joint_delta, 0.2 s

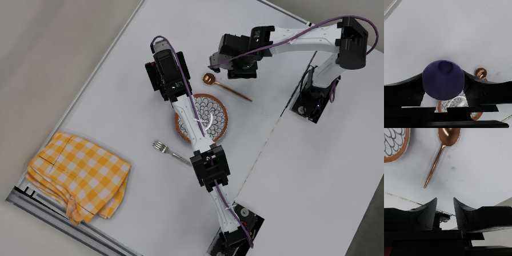R joints 20 89 65 -57 -2 -15, 253 -213 99, 13 10 -99, 58 -81 0, 44. L joints -37 141 129 -38 2 2, 487 -60 93, 50 -40 -77, -63 -78 0, 82. Camera 201 229 1224, 10 -14 -98, -86 -51 -1

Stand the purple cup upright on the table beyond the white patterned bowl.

R500500500500500500501 L497490496503496498485
